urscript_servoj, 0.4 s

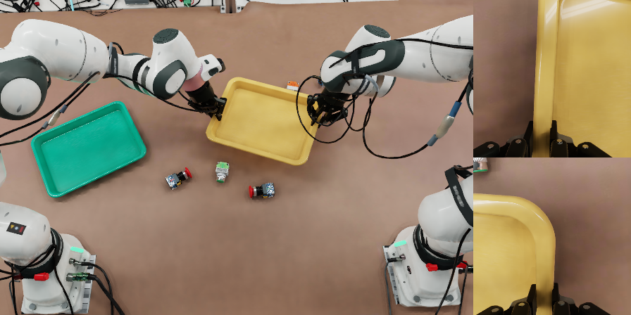R joints 1 9 25 -140 29 143 18, 391 -260 89, -18 29 -94, -29 -93 -23, 18. L joints -15 33 -29 -115 -4 150 -18, 434 60 71, -12 -30 -95, -29 -90 33, 18. Camera -242 -20 1168, 43 1 -90, -2 -100 -2
servoj([0.0152, 0.1647, 0.4439, -2.4473, 0.4981, 2.5030, 0.3223]) # right
rq_move(202) # right
servoj([-0.2555, 0.5699, -0.5131, -2.0097, -0.0661, 2.6247, -0.3222]) # left
rq_move(202) # left

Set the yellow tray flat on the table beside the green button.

servoj([0.1709, 0.4318, 0.4148, -2.1714, 0.3488, 2.5533, 0.5632]) # right
rq_move(255) # right
servoj([-0.0262, 0.5235, -0.5606, -2.1357, -0.1408, 2.6496, -0.0794]) # left
rq_move(255) # left
